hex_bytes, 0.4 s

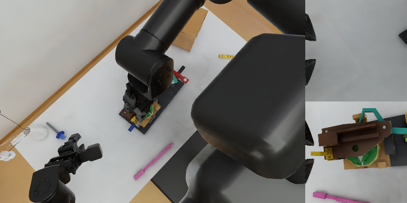R -69 779 108, -17 97 -19, 72 -1 -70, 22. L -311 937 14, -7 93 36, 27 36 -89, 31. Camera 1049, 0 98 20, 100 0 0

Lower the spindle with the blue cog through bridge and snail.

7F98097FD7F47FF805C196448208B193F463D2EAB2
